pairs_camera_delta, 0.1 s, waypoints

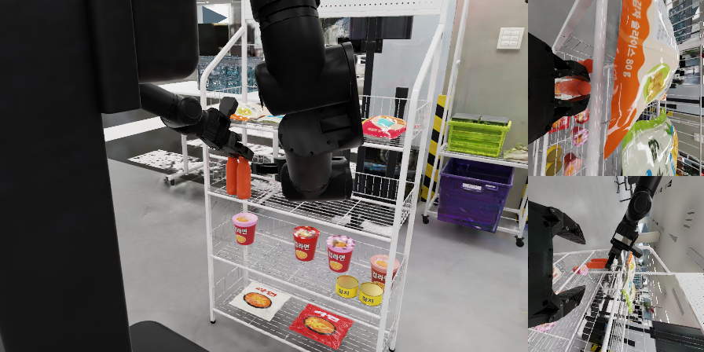R 24 -37 1053, -31 -13 94, 95 -10 29, 94. L -67 -65 1342, 38 33 86, 88 16 -45, 31. Camera 278, 0 -94 -34

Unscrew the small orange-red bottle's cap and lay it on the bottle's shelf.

R: position x=+0 y=+0 z=+0 rotation rx=+0.0 ry=+0.1 rz=+0.0 | L: position x=-3 y=-14 z=-12 rotation rx=-0.2 ry=-0.1 rz=+0.0 grip=-31
